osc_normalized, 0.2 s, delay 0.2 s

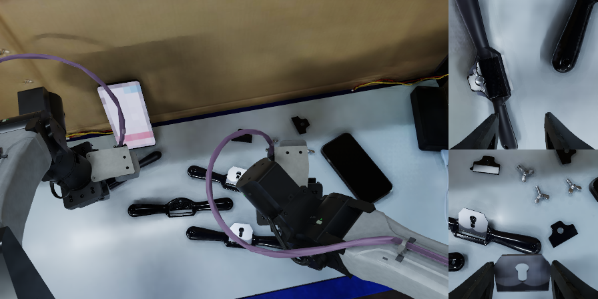R 304 -90 101, 57 -10 -82, -16 -99 1, 43. L 382 232 69, 5 -16 -99, -99 -15 -2, 35. Camera 112 50 739, 41 -8 -91, -19 -98 0

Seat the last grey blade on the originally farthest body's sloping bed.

[0.000, 0.000, 0.000, 0.000, 0.000, 0.000, 0.14, 0.032, 0.066, -0.001, -0.001, -0.002, 0.054, 0.20]
